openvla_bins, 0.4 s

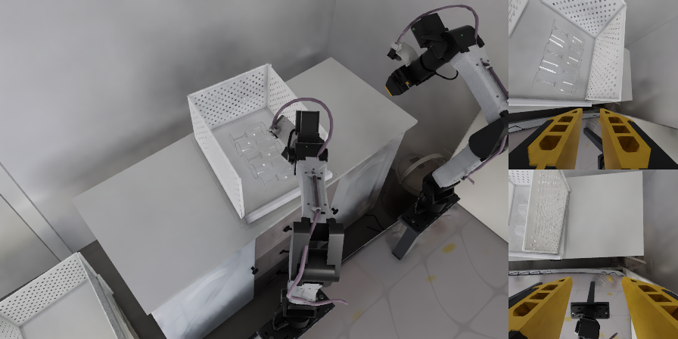R 426 -249 1209, -27 25 93, 80 -48 36, 65. L 129 -69 1159, 2 -16 99, 67 -73 -13, 22. Camera 1169, 0 -59 -80

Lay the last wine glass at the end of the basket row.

128 128 128 128 128 128 175 129 128 127 128 129 129 169
